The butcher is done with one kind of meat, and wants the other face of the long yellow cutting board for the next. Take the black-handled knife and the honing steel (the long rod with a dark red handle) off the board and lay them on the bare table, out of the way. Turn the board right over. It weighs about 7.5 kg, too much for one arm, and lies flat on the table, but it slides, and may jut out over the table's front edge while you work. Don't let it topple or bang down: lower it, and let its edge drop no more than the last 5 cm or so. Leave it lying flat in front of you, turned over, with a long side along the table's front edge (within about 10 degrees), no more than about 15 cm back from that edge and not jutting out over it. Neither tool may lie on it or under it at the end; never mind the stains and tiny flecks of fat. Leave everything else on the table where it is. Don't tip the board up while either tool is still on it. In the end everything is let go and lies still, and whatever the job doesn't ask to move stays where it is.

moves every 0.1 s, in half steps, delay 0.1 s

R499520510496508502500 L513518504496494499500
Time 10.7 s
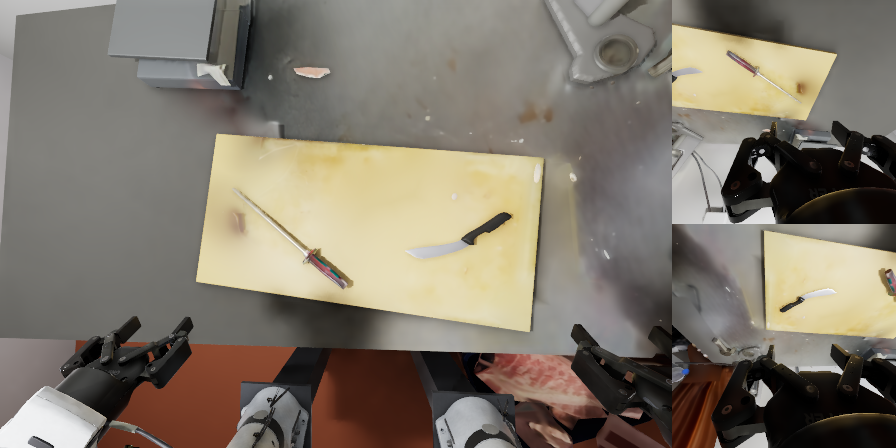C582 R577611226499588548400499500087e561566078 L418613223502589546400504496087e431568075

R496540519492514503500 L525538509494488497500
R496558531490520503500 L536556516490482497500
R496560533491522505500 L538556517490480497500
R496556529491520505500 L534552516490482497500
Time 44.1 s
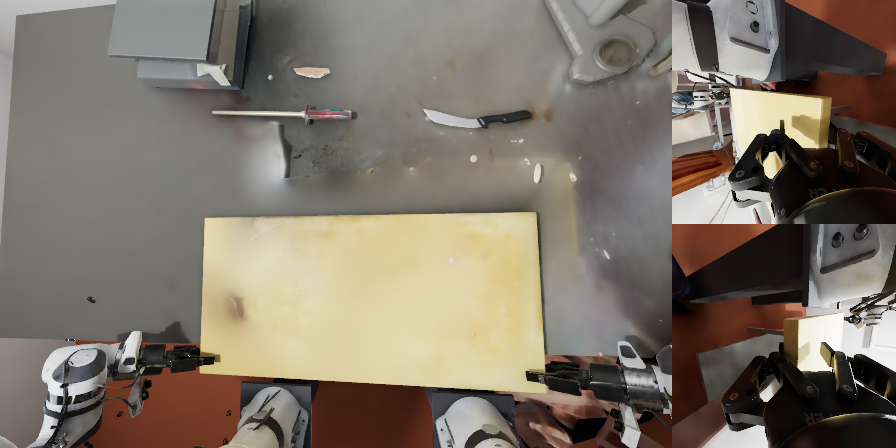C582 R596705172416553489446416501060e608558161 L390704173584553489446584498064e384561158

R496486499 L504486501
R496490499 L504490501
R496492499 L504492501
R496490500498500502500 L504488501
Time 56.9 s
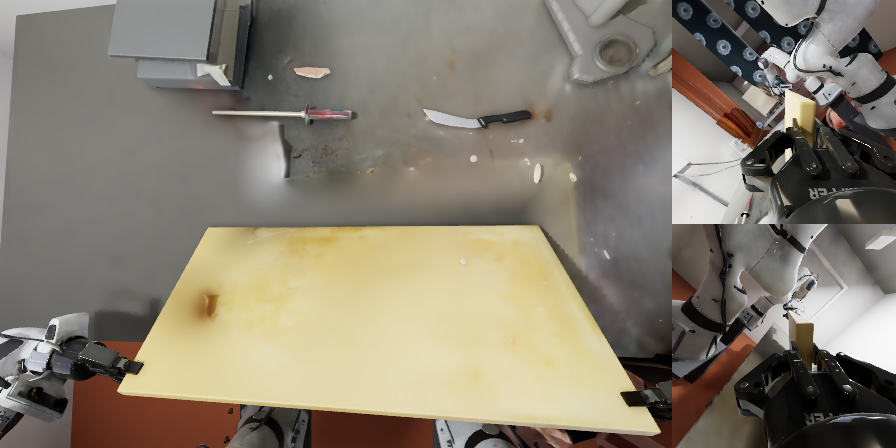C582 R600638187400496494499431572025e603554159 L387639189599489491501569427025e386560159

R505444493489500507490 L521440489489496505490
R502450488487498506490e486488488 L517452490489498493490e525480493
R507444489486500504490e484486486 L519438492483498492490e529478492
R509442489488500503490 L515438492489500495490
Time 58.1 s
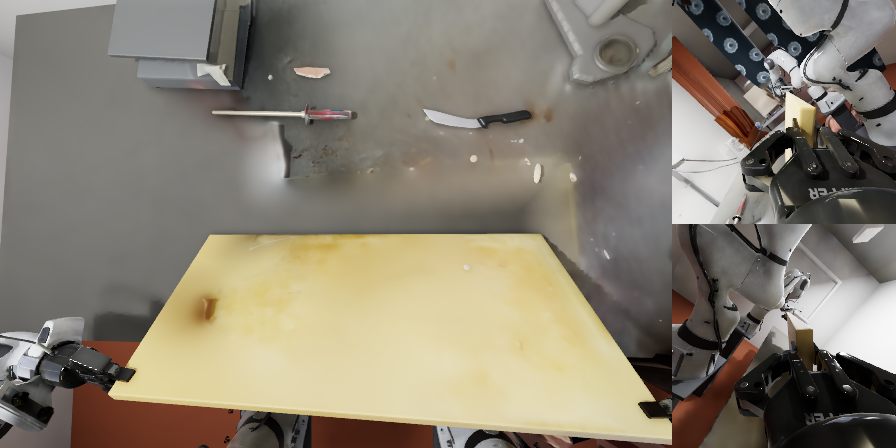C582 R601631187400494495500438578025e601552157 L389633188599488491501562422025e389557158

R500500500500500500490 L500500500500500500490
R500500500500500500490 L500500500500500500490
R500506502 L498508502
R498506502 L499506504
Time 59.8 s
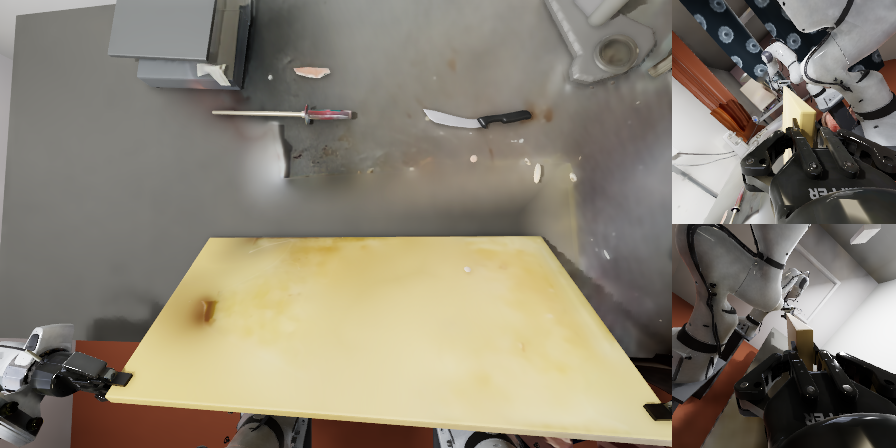C582 R601629188400494495500440580025e600552157 L389630188600495494498561421025e393554156

R501476522492500501490 L499484528490498501490
R501474526490500503490 L500482532490498499490
R500474530490500503490 L500480534490500499490
R500472530490500501490 L500480536490500499490
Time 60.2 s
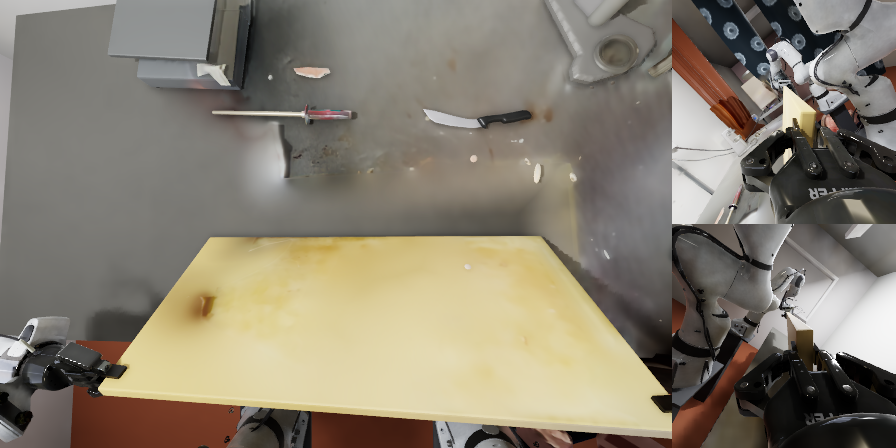C582 R601625193400494495500445583025e599551157 L389626194600495494498556417025e394554157

R500472532490500501490 L501480538490498499490
R500472534488500501490 L501480542488498499490
R500472536488500503490 L501478544488498499490
R501472538488500503490 L502478546488498498490
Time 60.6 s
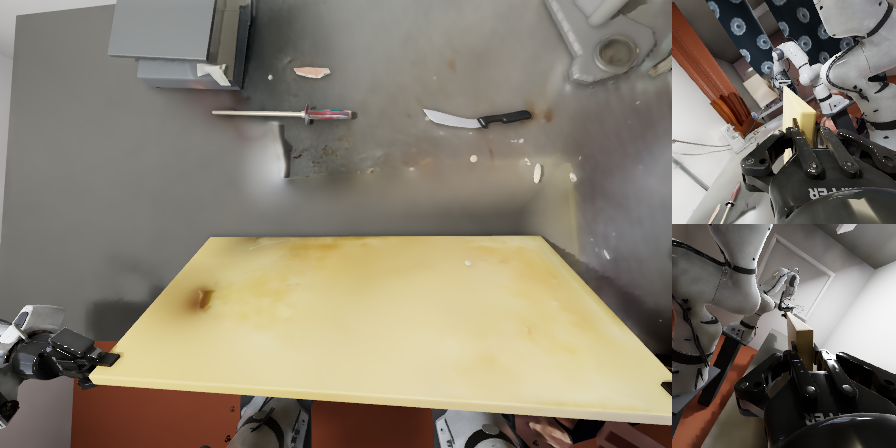C582 R601620201400494496500452587025e598551158 L389621201600494495498549413025e394554158

R501472542488500503490 L502480550488498498490
R501472544488500503490 L502480552486498498490
R502474546488500503490 L503482556486498498490
R502474546486502502490 L503482556488498498490
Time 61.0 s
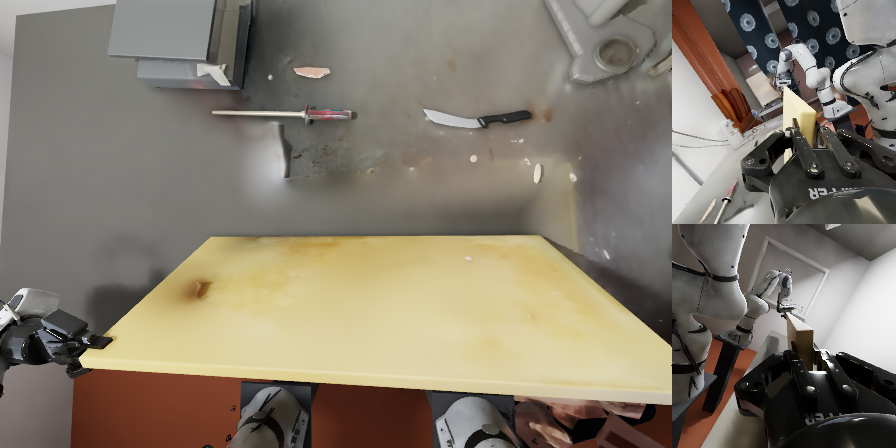C582 R601615209400493497500459591025e598552160 L389617210600493495498540408025e394555160

R502476546486502502490 L503482556488498498490
R502478548486502502490 L503484556486498498490
R502480550488500503490 L503486558486498498490
R502480550488500503490 L503486560486498498490
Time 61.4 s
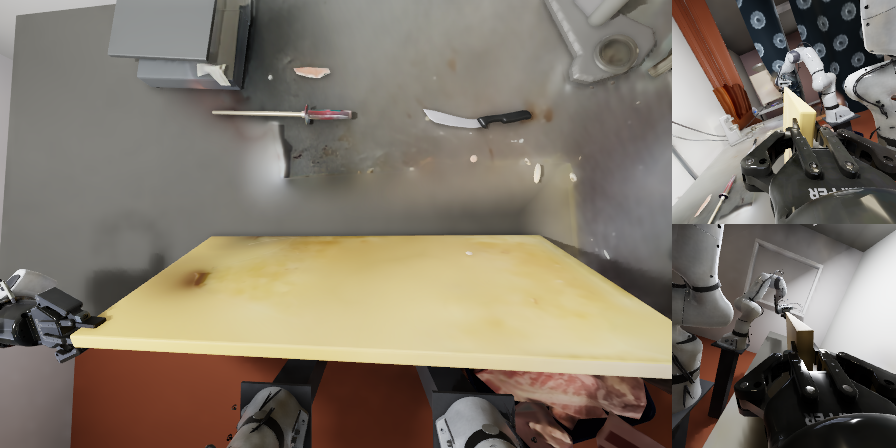C582 R601611219400492498500468595025e599553163 L389613219600492496499531405025e394556163

R502482550486500504490 L503488560486498498490
R502482550486502502490 L501488560488498498490
R502482550486502502490 L501490560486498500490
R502484550486502502490 L502492562486496500490
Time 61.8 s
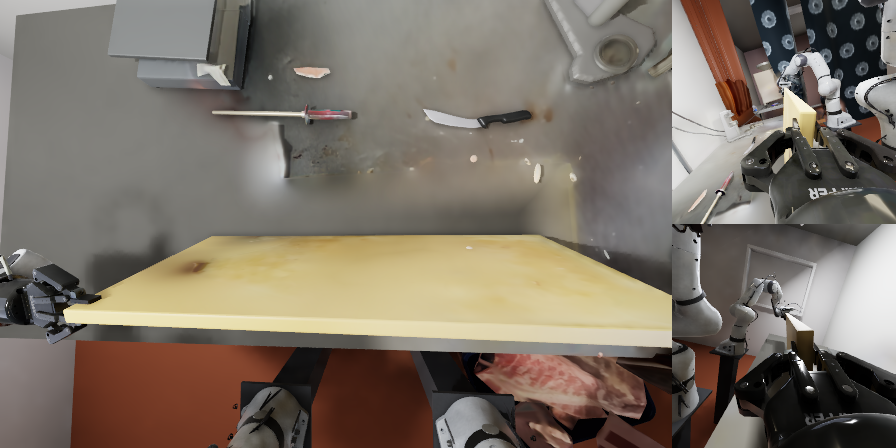C582 R601608229400492499501478597025e600555166 L389610229600491496499522402025e393559166

R503486554486500502490 L502494562486496500490
R503488554486500502490 L502494564486496500490
R503490556486502502490 L502496564486496500490
R503492554486502502490 L502498564486496500490
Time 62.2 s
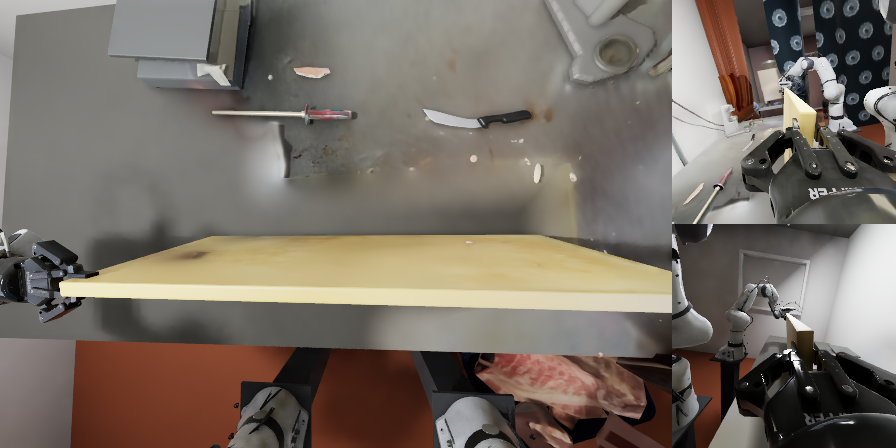C582 R601606239400491499500487599025e601557170 L389608239600491498499512401025e391561170

R503492556486502502490 L502498564486496500490
R503492556486502500490 L502500566486496500490
R503494556486502500490 L502502566486496500490
R503496556486502500490 L502504566486496500490
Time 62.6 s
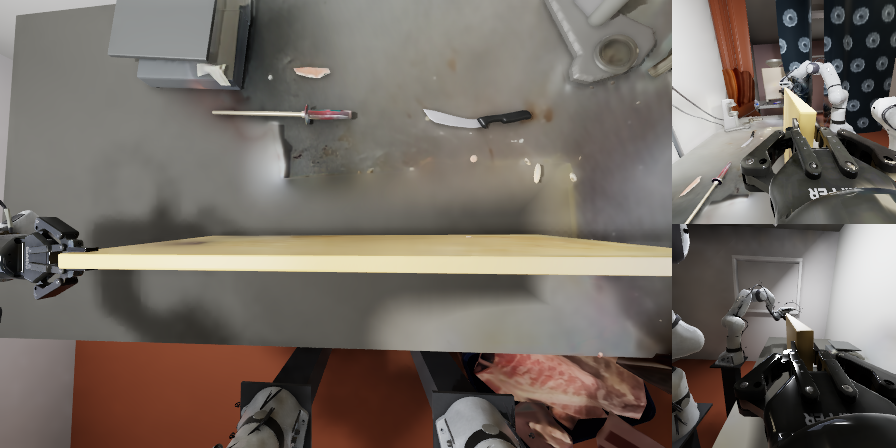C582 R601605249400492500501497600025e603561174 L389607249600491499499502400025e390565174

R505496558486502502490 L502504566486496500490
R507498558486502502490 L504504566484496500490
R507498558486502502490 L506506566484496500490
R509496555486502502490 L506504566486496500490
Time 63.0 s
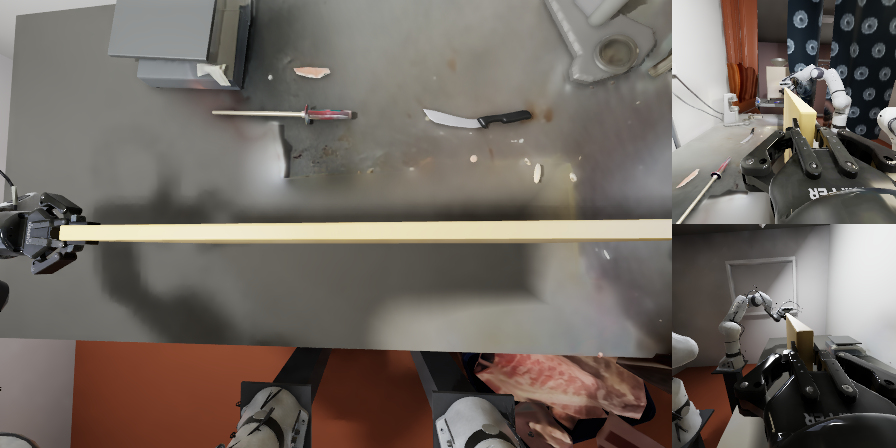C582 R601605259400492501501507600025e605565179 L390607259600491500499492400025e388569178

R509496555486502502490 L506504566486496500490
R509496557486502502490 L506506566486496500490
R509498557484504502490 L504508566484496500490
R509498557486504502490 L504508566484496500490
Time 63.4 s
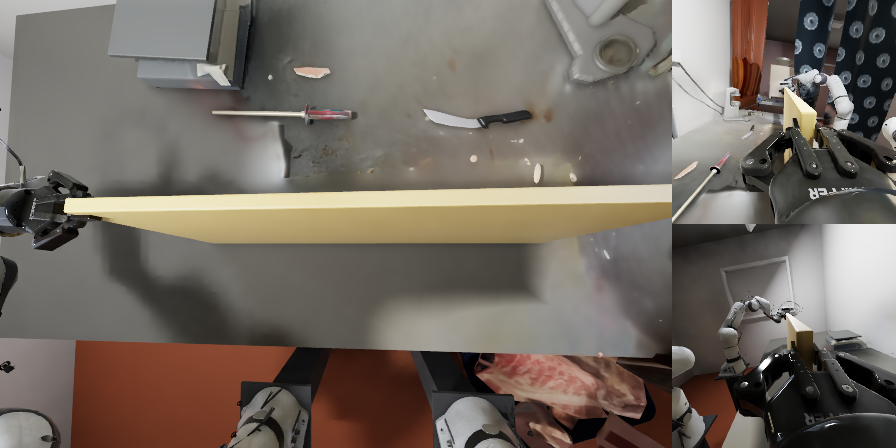C582 R602606269400492502500518598025e607571184 L390607269600491500499482402025e387574183

R509498557486504502490 L504508564486496500490
R509500559486502502490 L504510566486494500490
R510502561486502502490 L504512566486494500490
R510504561486504502490 L504516568484494500490
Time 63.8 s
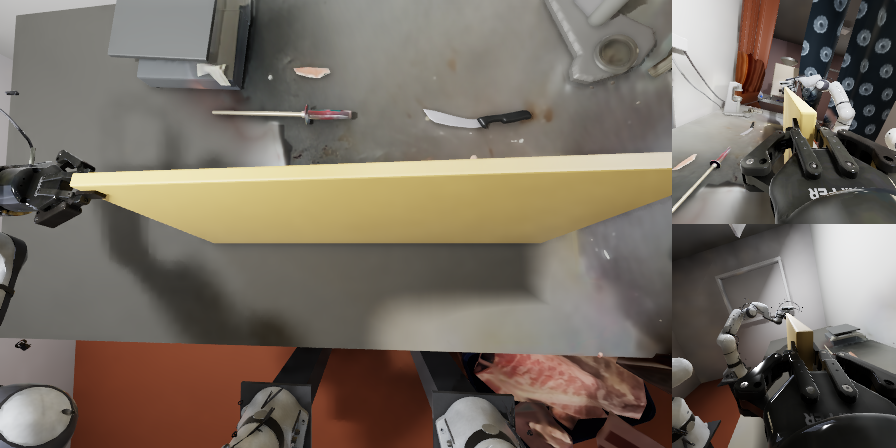C582 R603608278400492502500527596025e609578188 L391609278600492501499473404024e386581188

R509506557486504502490 L504516564486496500490
R509506555488506501490 L504516562486496500490
R510506551488504501490 L503516558486494500490
R512506549488504501490 L505516554488494499490
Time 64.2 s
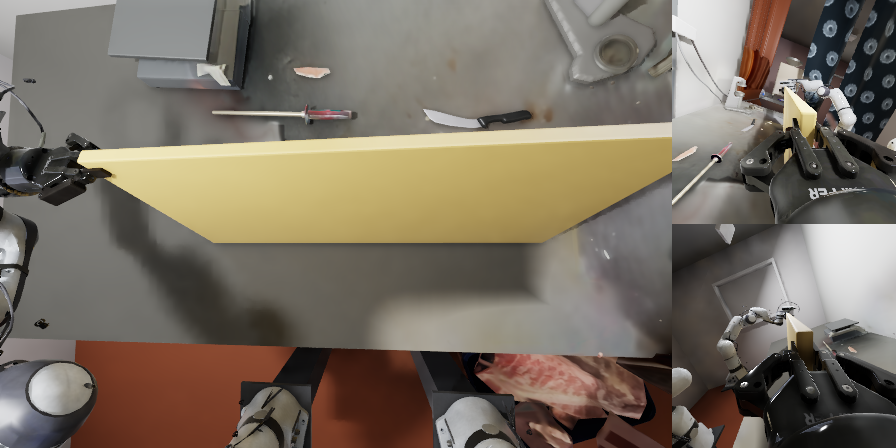C582 R603610287400492503500536593025e611586193 L391611287600492502499464407025e385588192

R510502533492504501490 L503510540492494499490
R510500531494506501490 L502510536494496499490
R510500529494506501490 L500510536492496499490
R510502535492506501490 L501512542492494499490
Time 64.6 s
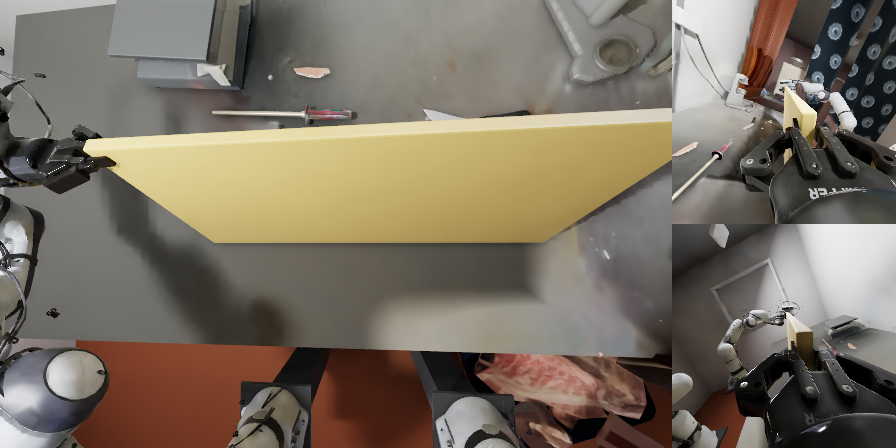C582 R604611292400493503500540591025e612592195 L392612291600492502499459409025e384593194

R509500527496506502490 L502508532494494499490
R509498521496506502490 L501506528496494499490
R509498523496506502490 L499508528496494499490
R509500527494506503490 L500510534494494499490
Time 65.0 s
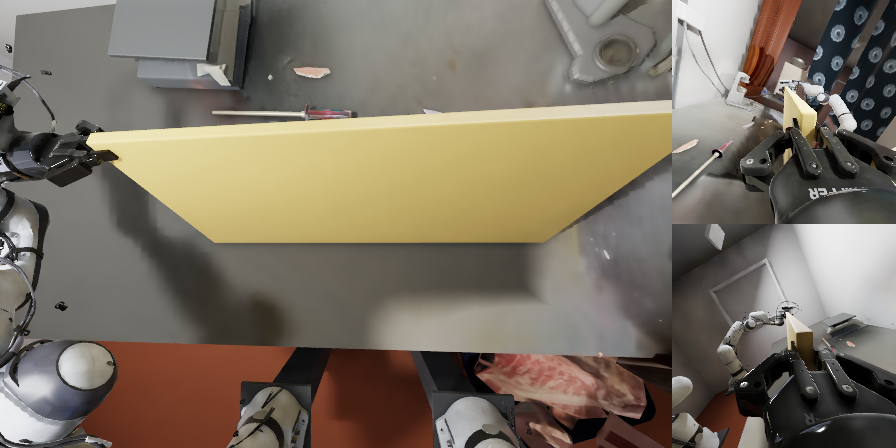C582 R604612294400493504501543590025e613595197 L392613293600493503499457410025e384596195

R509498525496504502490 L500508530494494499490
R511498523496506502490 L501508528494494499490
R511498523496506502490 L501508528494494499490
R511498521496506502490 L499506526496494499490
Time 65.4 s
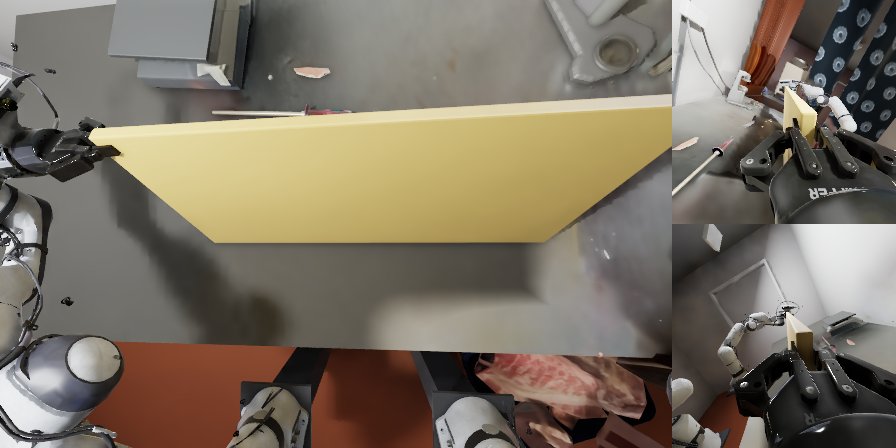C582 R604613296400493504500545589025e613599198 L392614295600493503499455411025e384599196

R508494517498506502490 L499504524498494498490
R509492511498506502490 L498504520498494498490
R509490509500506502490 L498502518500494498490
R500500500500500500490 L500500500500500500490
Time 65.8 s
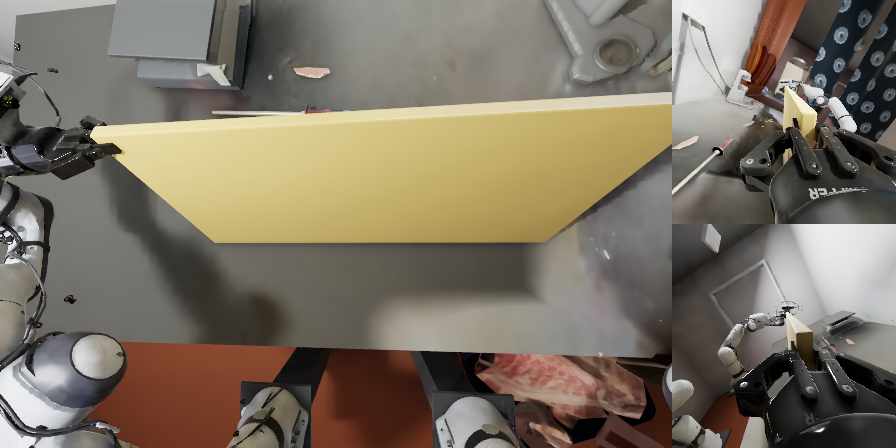C582 R604613296400494504500545589025e613600198 L392614296600493503499454411025e384600197

hold
hold
R501502506 L501502506
R501502508 L501502506
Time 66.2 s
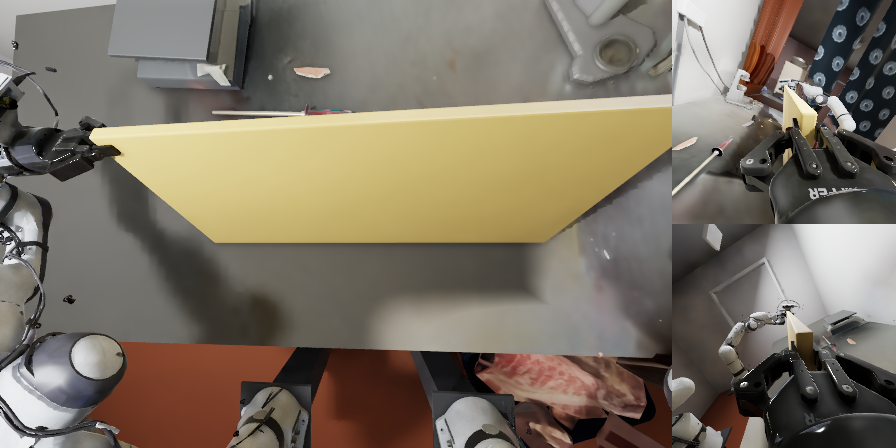C582 R604613296400494503500545589025e614600198 L392613295600493502499455411025e384600197

R501502508 L501502506
R501502506 L501502506
R501502506 L500502504
R501502506 L500502504
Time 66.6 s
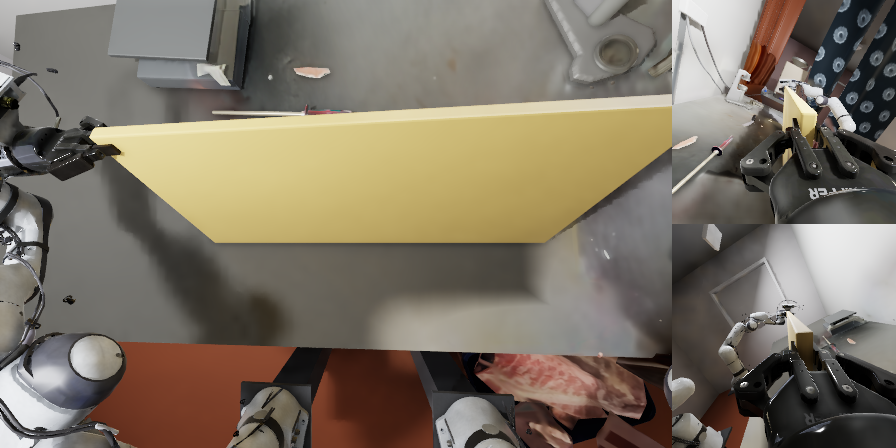C582 R604613296400494503500545589025e614600198 L392614295600493502499454411025e384600197

R501502506
R501502506
R501502506
R499502510 L499502506
R502504514499504504490 L499504510500498498490
R502506520497506506490 L498506516500496496490
R503508524495506509490 L496508519499496494490
R505510526495506509490 L495510521499496492490
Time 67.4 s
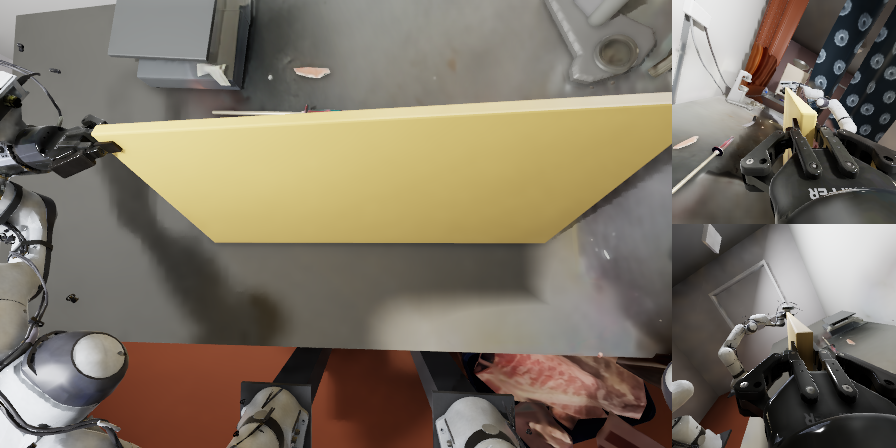C582 R604614297400492504500546589025e614602198 L392614297599491504499453412025e384602197

R505512528495506509490 L495512523499494494490
R505514526495508509490 L495514521497494494490
R505516524495508509490 L496516519498494496490
R504518520497508504490 L496518513
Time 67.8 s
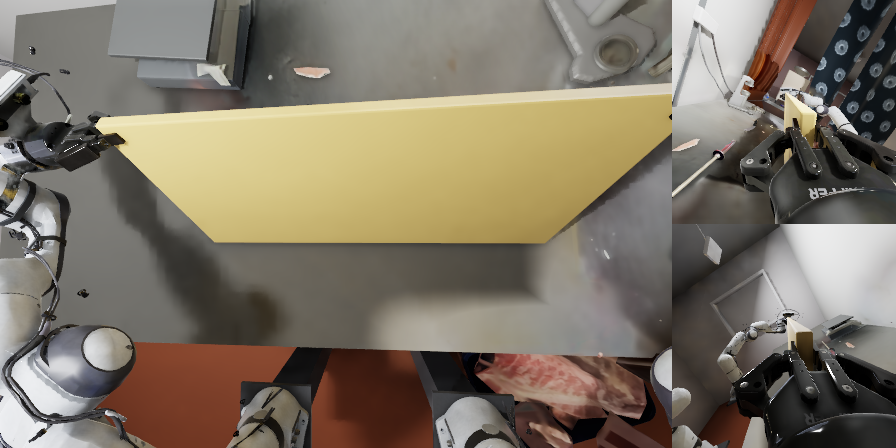C582 R604615301401487507500549587025e614605199 L392616301599486507499450413025e383606198

R504520514497506504490 L495522509500496498490
R505522509494504503490 L496524502498498500490
R503526508494504503490 L498526500
R502526504494504501490 L500528496496498502490
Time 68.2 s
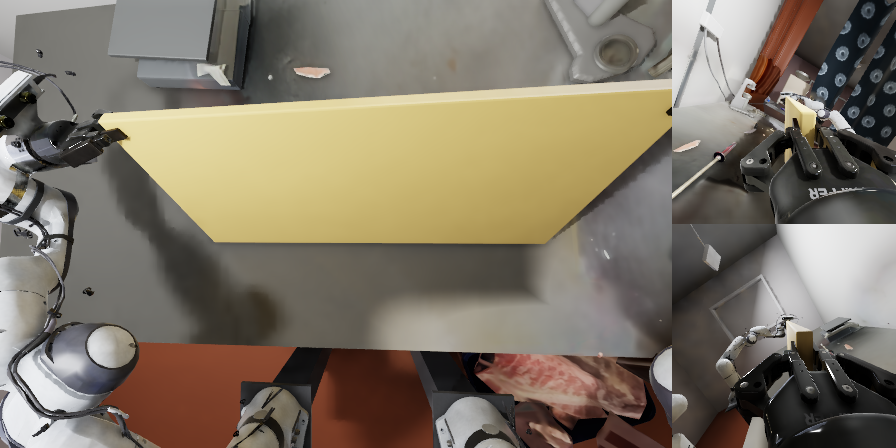C582 R604616303402485509501550586025e614605199 L393617303598484509500449414025e384606199

R502530504492504501490 L499530494
R502532502492504499490 L499532492494500503490
R502532502492502499490 L499532492495502505490
R502532502492502499490 L497530492495502505490
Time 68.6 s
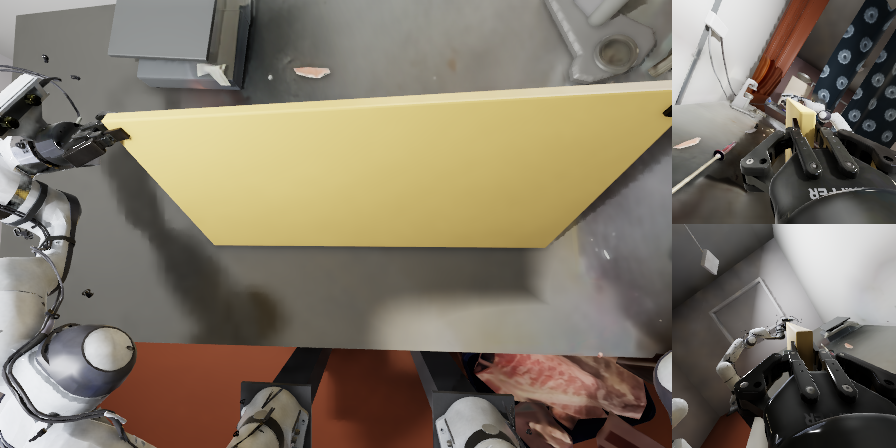C582 R604618303402485511501554584025e614604199 L393618304598484511500446416025e384605198

R502530504492502499490 L497530490497502504490
R506530501492502499490 L495530489496500502490
R506532501490502499490 L499530488494500503490
R506534499490502499490 L500534486492500503490
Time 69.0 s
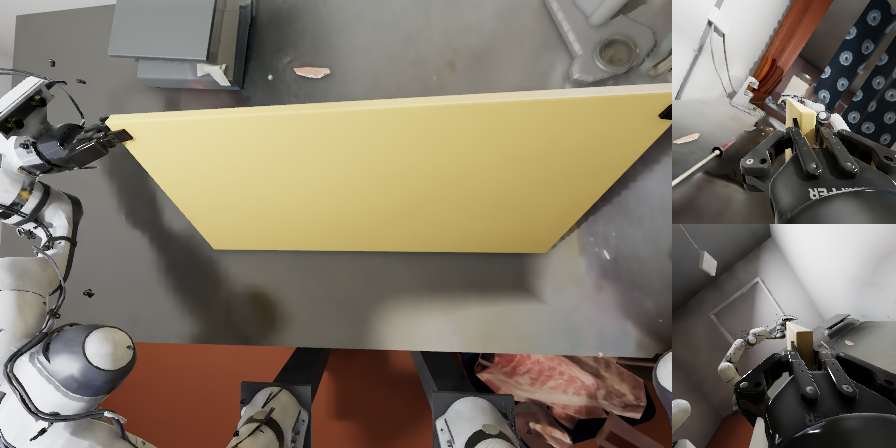C582 R604620302402485511501557582025e614604199 L393620304598484512500443418025e384605198

R504530500492502499490 L500532482495502505490e499484494
R504532498490502499490 L497532478493502505490
R506534499488504499490 L495534476493502505490e497484494
R504536498488502499490 L497536474493502505490
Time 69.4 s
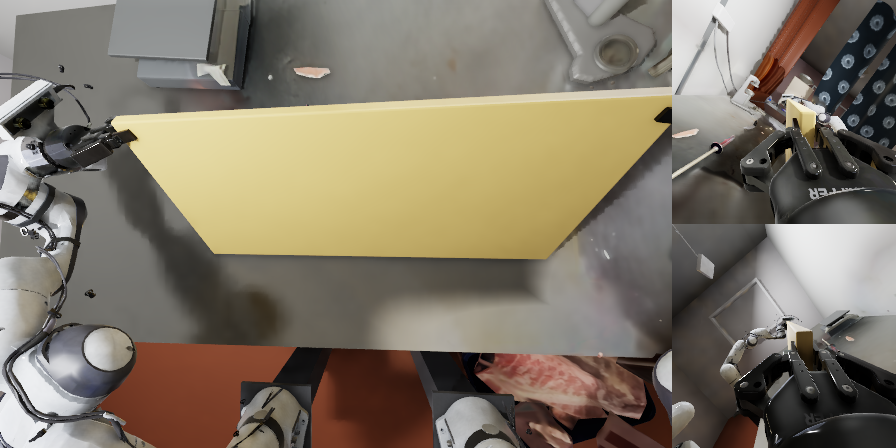C582 R605623302402486512501561579025e614604199 L393623303598485512500438421025e384604198

R504528498492502499490 L498530482495502505490
R500522502492502499490 L501522488496500502490
R500526502490504499490 L498524484494500503490e500486496
R502530500488504499490 L498530480492502503490
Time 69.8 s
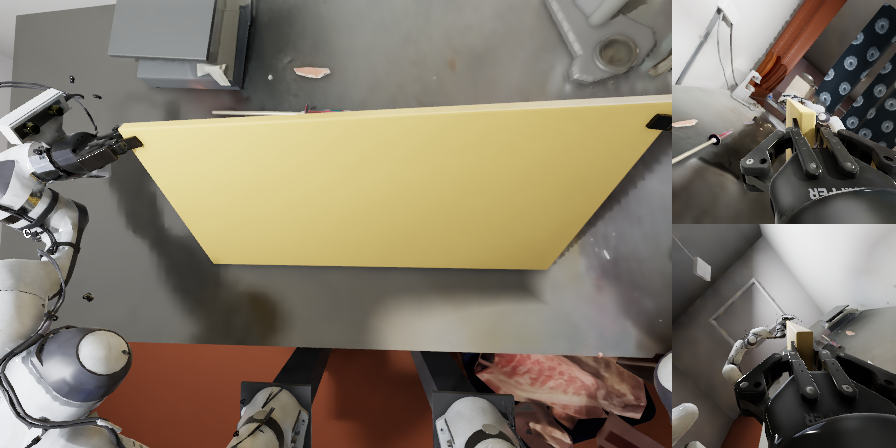C582 R605626301402487512501565576025e614603199 L393626302598486514501434425025e384602198

R503528496492502501490 L496528482494502503490
R506526497492502501490 L496526484496502502490
R502524500492502501490 L498524484494502503490
R500526498492502501490 L502526484494502503490
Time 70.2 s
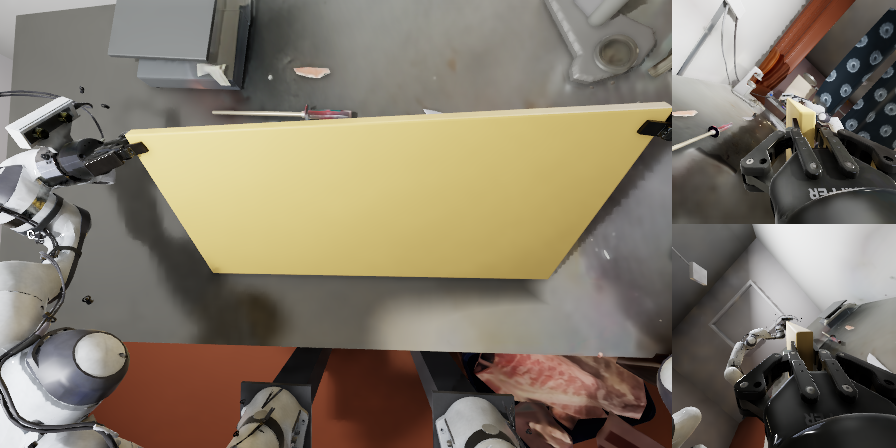C582 R605630300402488513501569572025e614602198 L393630300598486514501431428025e384601197

R500526498492502499490 L500526484494502503490
R502526498490502499490 L498526484494502503490
R502526498490502499490 L498526484494502503490
R504528500490500499490 L498528484494502503490
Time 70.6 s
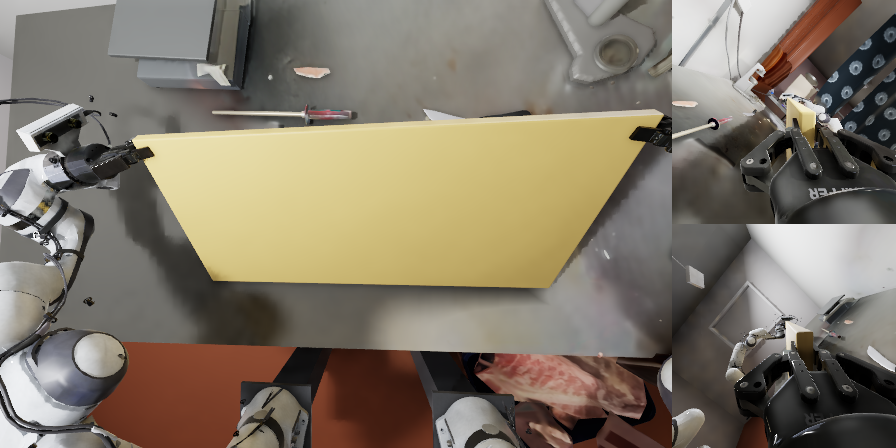C582 R605634299402489514501573568025e614602198 L393634299598488515501427432025e384600197

R506530497492500499490 L498528482494502503490
R506530497492500499490 L496528482494502503490
R501530496492500499490 L500528482495504505490
R501530496490500499490 L498530482495504505490
